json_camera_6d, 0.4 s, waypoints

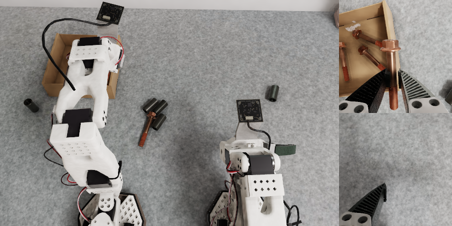R 132 63 546, -1 -5 100, 100 0 1, 111. L -113 -104 575, -2 -4 100, 97 23 2, 10. Camera 566, -2 -44 -90
{"right": {"position": [0.132, 0.063, 0.546], "rotation": [-0.003, -0.999, -0.050, 1.000, -0.004, 0.010], "gripper": 0.111}, "left": {"position": [-0.113, -0.104, 0.575], "rotation": [0.232, -0.972, -0.031, 0.972, 0.232, 0.024], "gripper": 0.010}}

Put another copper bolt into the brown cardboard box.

{"right": {"position": [0.132, 0.063, 0.546], "rotation": [-0.003, -0.999, -0.050, 1.000, -0.004, 0.010], "gripper": 0.111}, "left": {"position": [-0.196, -0.132, 0.614], "rotation": [0.260, -0.964, -0.054, 0.956, 0.249, 0.156], "gripper": 0.000}}
